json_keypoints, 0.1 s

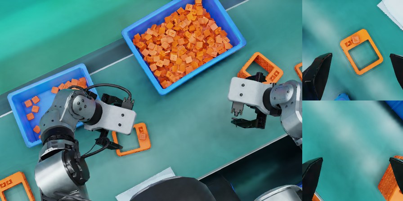R 203 -243 84, 28 37 -89, 79 -62 -1, 81. L 255 16 83, -40 -42 -82, -75 66 3, 74. Camera 115 14 1029, 18 -8 -98, -41 -91 0
{"right": {"points": [169.9, -287.3, 190.9, 163.8, -212.2, 84.7, 243.2, -274.5, 84.1]}, "left": {"points": [303.3, 66.6, 181.1, 220.0, 47.5, 84.6, 290.8, -14.9, 82.0]}}

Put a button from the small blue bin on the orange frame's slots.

{"right": {"points": [169.9, -287.3, 190.9, 163.5, -211.9, 84.8, 243.6, -274.7, 84.1]}, "left": {"points": [304.6, 66.5, 182.9, 221.2, 45.9, 86.5, 292.9, -17.0, 85.1]}}
